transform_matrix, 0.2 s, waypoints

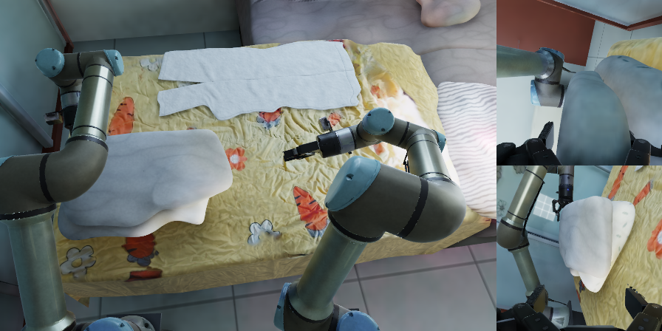R 513 -162 184, -19 96 -20, 37 -12 -92, 88. L 504 462 180, -93 -19 -32, 27 23 -93, 70. Camera -4 -6 1125, 46 -4 -89, -3 -100 3
right matrix: 0.912 0.366 -0.186 0.513 0.245 -0.123 0.962 -0.162 0.329 -0.922 -0.202 0.184; gripper: 0.088
left matrix: -0.249 0.274 -0.929 0.504 0.956 0.226 -0.189 0.462 0.158 -0.935 -0.318 0.180; gripper: 0.070

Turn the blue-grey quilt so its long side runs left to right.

right matrix: 0.913 0.363 -0.186 0.513 0.243 -0.117 0.963 -0.161 0.328 -0.924 -0.195 0.184
left matrix: -0.247 0.271 -0.930 0.505 0.956 0.226 -0.188 0.461 0.159 -0.936 -0.315 0.179; gripper: 0.031
